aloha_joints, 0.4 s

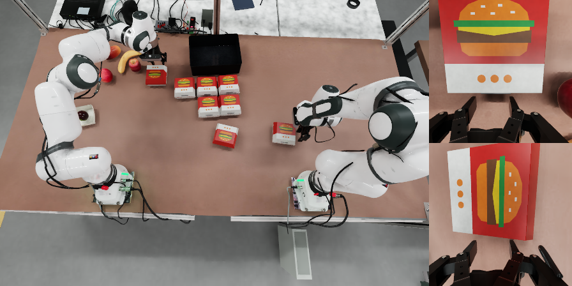R joints -28 -2 35 -166 8 148 -85, 264 -489 38, -26 2 -96, 96 -8 -27, 60. L joints 11 58 -34 -74 35 124 148, 725 372 29, 0 0 -100, -5 100 0, 59. Camera -143 -2 1133, 30 0 -95, 3 -100 1
[0.191, 1.017, -0.593, -1.300, 0.619, 2.161, 2.588, 0.65, -0.490, -0.043, 0.606, -2.894, 0.145, 2.589, -1.491, 0.67]

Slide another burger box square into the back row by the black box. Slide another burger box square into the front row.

[0.190, 1.036, -0.588, -1.269, 0.618, 2.149, 2.592, 0.65, -0.510, 0.011, 0.597, -2.898, 0.089, 2.657, -1.449, 0.67]
